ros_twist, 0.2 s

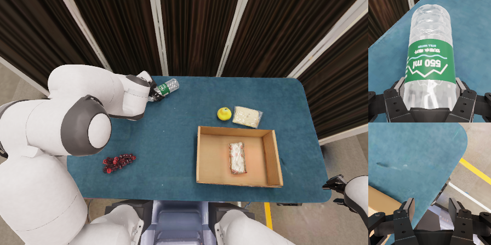R 156 -561 206, 0 0 -100, -83 -55 0, 46. L 660 146 32, 36 -49 -80, -81 -59 -1, 61. Camera 162 -10 865, 36 1 -93, 4 -100 1

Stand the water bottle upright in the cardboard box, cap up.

right_twist: {linear: {x: 0.000, y: 0.000, z: 0.000}, angular: {x: 0.00, y: 0.00, z: 0.00}}
right_gripper: {position: 0.046}
left_twist: {linear: {x: -0.026, y: 0.003, z: 0.146}, angular: {x: 0.00, y: 0.08, z: 0.07}}
left_gripper: {position: 0.021}
